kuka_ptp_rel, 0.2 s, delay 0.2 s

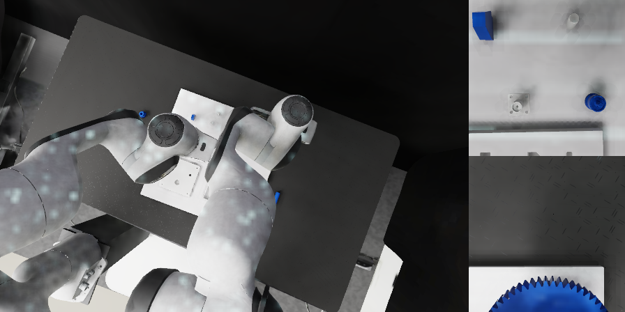R joints 26 37 -23 -112 24 145 33, 613 -210 66, 2 1 -100, -1 -100 -1, 32. L joints -13 20 -12 -133 7 153 15, 471 17 97, 0 -3 -100, -1 -100 3, 38. Camera 448 -132 910, 4 2 -100, 35 -94 0

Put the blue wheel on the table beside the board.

R: PTP_REL {A1 -2.48, A2 -0.24, A3 0.12, A4 -0.95, A5 0.21, A6 0.73, A7 -2.76}
R: GRIP(0.0)
L: PTP_REL {A1 -0.68, A2 0.23, A3 0.14, A4 0.50, A5 0.12, A6 -0.32, A7 -0.62}
L: GRIP(37.9)
